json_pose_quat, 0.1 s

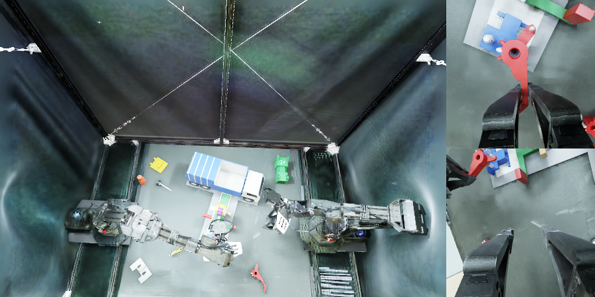R -5 -192 160, -11 60 -79, 83 -39 -41, 31. L -108 -13 76, 25 4 -97, 21 -98 1, 7. Camera -218 11 1257, 44 -2 -90, 3 -100 3
{"right": {"position": [-0.005, -0.192, 0.160], "rotation": [0.306, -0.826, -0.460, -0.105], "gripper": 0.031}, "left": {"position": [-0.108, -0.013, 0.076], "rotation": [0.008, -0.986, -0.106, -0.126], "gripper": 0.007}}

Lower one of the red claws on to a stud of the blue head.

{"right": {"rotation": [0.306, -0.827, -0.460, -0.106]}, "left": {"position": [-0.107, -0.012, 0.078], "rotation": [0.002, -0.986, -0.108, -0.125], "gripper": 0.000}}
